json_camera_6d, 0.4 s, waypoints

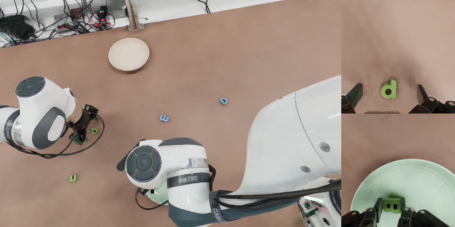R -49 232 671, 0 39 92, 65 -70 30, 30. L -322 68 770, 1 39 92, 29 -89 37, 84. Camera 747, 0 -38 -92
{"right": {"position": [-0.049, 0.232, 0.671], "rotation": [-0.758, -0.599, 0.258, 0.652, -0.698, 0.295], "gripper": 0.030}, "left": {"position": [-0.322, 0.068, 0.770], "rotation": [-0.958, -0.259, 0.120, 0.285, -0.885, 0.367], "gripper": 0.084}}

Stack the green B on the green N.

{"right": {"position": [-0.046, 0.231, 0.670], "rotation": [-0.758, -0.598, 0.262, 0.652, -0.700, 0.290], "gripper": 0.000}, "left": {"position": [-0.322, 0.068, 0.766], "rotation": [-0.959, -0.258, 0.120, 0.284, -0.886, 0.366], "gripper": 0.084}}
